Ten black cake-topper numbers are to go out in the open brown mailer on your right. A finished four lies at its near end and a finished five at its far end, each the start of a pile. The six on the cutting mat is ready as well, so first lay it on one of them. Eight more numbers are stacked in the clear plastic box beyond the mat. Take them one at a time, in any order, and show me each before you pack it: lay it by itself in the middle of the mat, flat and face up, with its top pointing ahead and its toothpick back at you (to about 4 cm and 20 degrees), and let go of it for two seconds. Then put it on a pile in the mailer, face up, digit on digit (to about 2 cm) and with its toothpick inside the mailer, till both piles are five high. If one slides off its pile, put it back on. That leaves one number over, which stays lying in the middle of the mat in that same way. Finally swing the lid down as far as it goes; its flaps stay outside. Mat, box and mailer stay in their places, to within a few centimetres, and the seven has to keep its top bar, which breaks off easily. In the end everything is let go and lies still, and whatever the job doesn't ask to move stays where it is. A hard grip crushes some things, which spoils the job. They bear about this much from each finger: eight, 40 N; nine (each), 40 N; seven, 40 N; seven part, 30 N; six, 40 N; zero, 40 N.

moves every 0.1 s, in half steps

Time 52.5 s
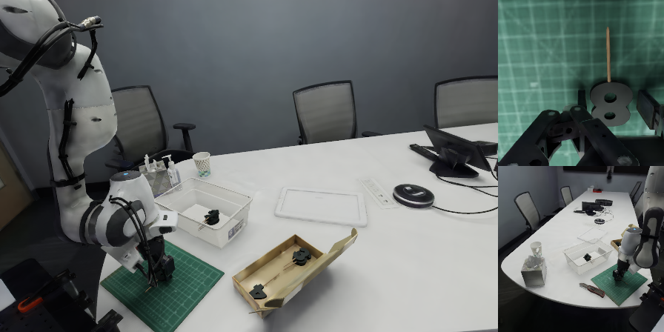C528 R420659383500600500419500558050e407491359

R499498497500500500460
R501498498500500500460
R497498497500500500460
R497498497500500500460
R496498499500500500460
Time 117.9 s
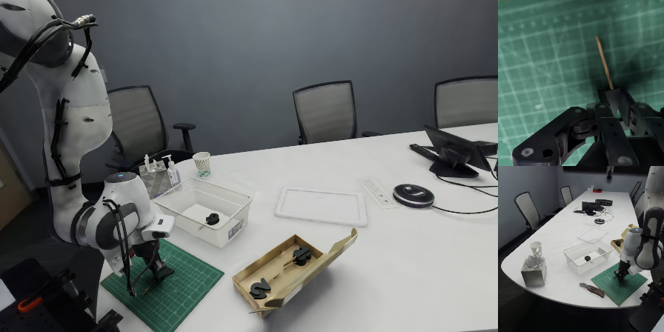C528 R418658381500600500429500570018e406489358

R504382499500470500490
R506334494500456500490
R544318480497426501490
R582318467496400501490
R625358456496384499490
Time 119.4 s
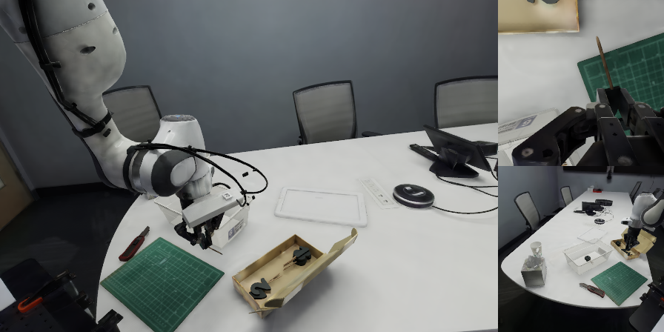C528 R461626377500600501422501438018e424470317

R588510493498436499490
R618520492498418499490
R644532489498400499490
R672546488498384499490
R687558486498378499490
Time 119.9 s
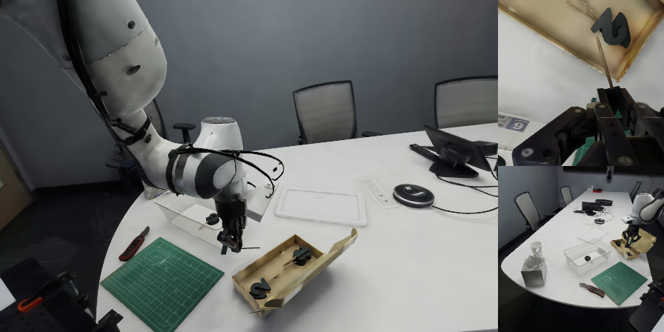C528 R484629375500600500472500404018e435480311

R653584482499400502490
R613604481499422502490
R559614481499452502490
R524614478500472500490
R505590477498486499490
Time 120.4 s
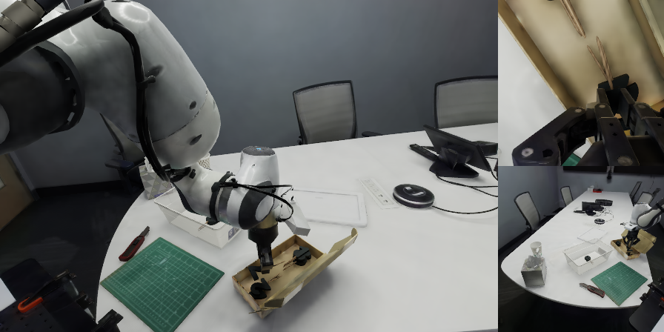C528 R497647371498600501512501401018e447499307

R503564476499494496490
R508538482498496493490
R513520485498498493490
R516508490498498493490
R517500493498500493490
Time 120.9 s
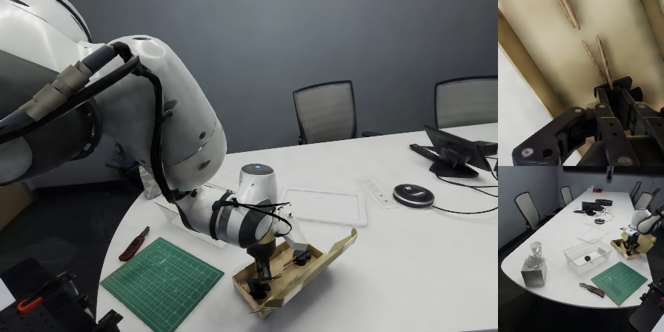C528 R495654369497600501514501401018e449504307

R519500493498500493490
R518500491498500493490
R518500491498500493490
R516500490
R513500492
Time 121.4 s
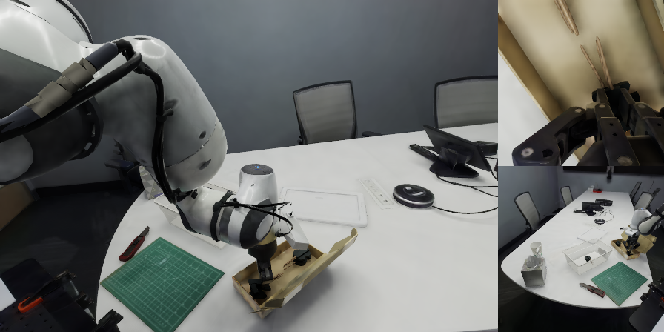C528 R497654369499600500515500401018e449504308

R508498496
R504498499
hold
hold
hold
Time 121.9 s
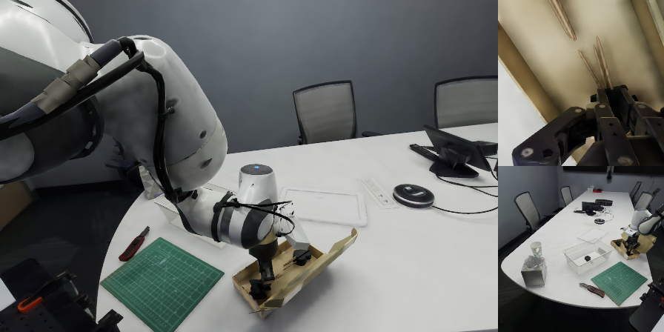C528 R498654369500600500514500401018e449504308

hold
hold
R499498497499500502517
R499498497499500502517
R499498497499500502517
R499498497499500502509
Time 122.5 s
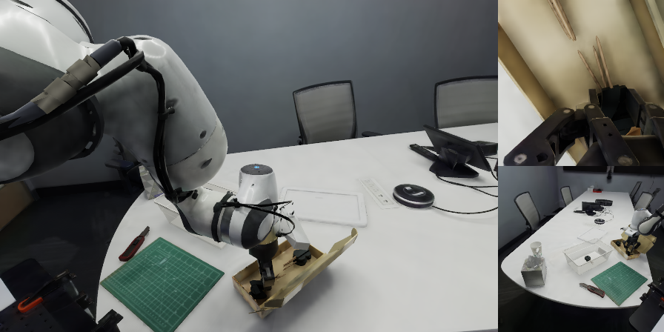C528 R498654369500600500514500401034e449504308

hold
hold
hold
hold
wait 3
R497468501
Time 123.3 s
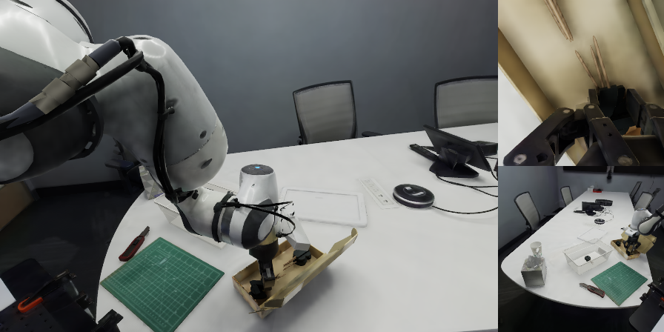C528 R498654368500600499514499401035e448503308

R497440503
R488396517500516500500
R473362527500532500500
R444366558498570499512
R421382582498602499512
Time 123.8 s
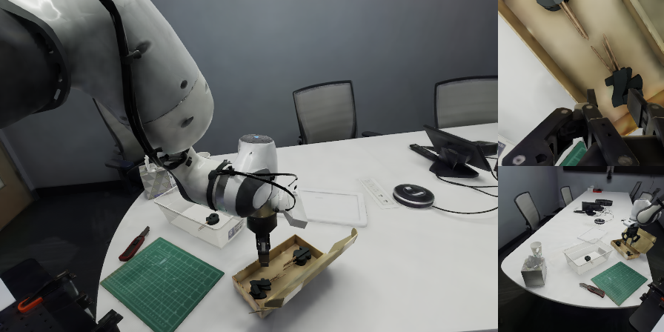C528 R497637376499600502492502400042e444493309

R405410602496622501518
R401430613494632500509
R405446619494638498513
R412456619494642498506
R415470622495642496507
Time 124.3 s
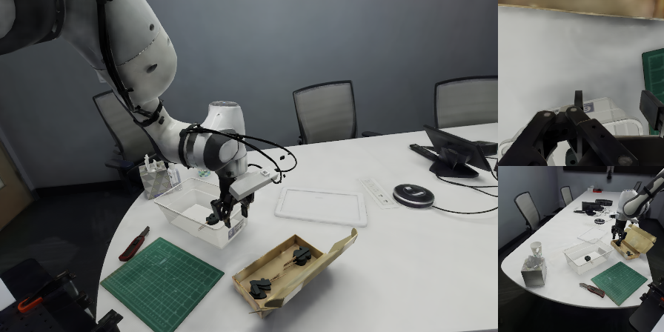C528 R477625401498600501420499440061e432483325

R420478626495642496500
R424490633495640496500
R426500640497636495500
R430524641497626495500
R432550640497616497500
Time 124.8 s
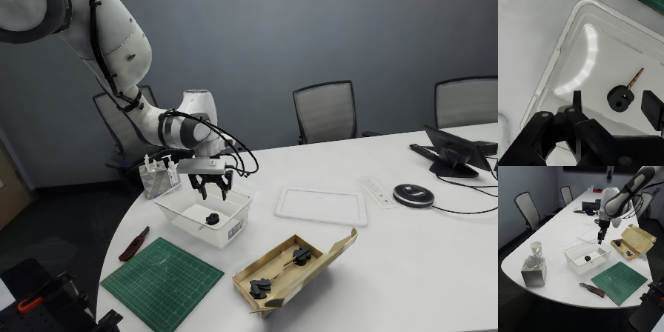C528 R459622427499600501402498522063e420484343

R443592625497588497500
R457624608496566499500
R479626579497540497500
R497616556497524497500
R512580535499512496500
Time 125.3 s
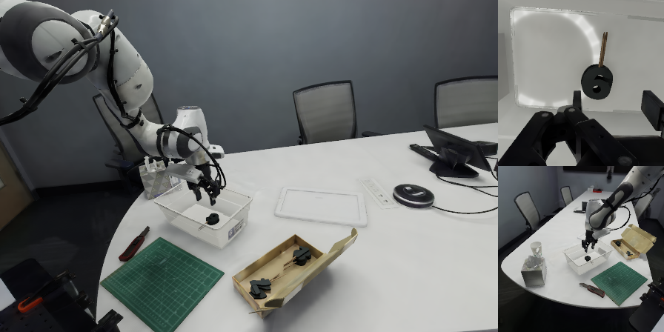C528 R448638442498600500415499552063e415497357

R518548523499508496500
R518524516501506496500
R515514511501504496500
R510514507
R507516504
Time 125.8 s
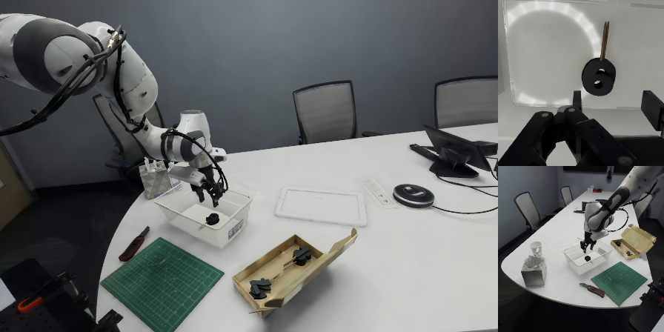C528 R450640445499600500416499554063e416501359

R506516502
R503514503
R503508503
R503504503
hold
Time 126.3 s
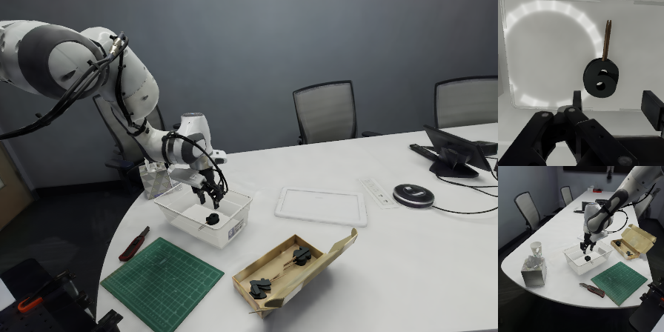C528 R450642445499600500416500555063e415503360

hold
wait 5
R504472489498492499500
R509446478498486499500
R527408448498462499500
R541378412497440501500
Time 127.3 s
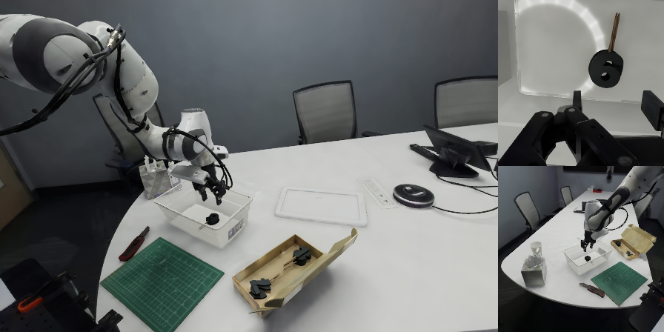C528 R454637445502600501412501547063e417500357

R555384368497416503500
R562400337495398503500
R564432319495384503500
R561456314495376503500
R557478321497370503500
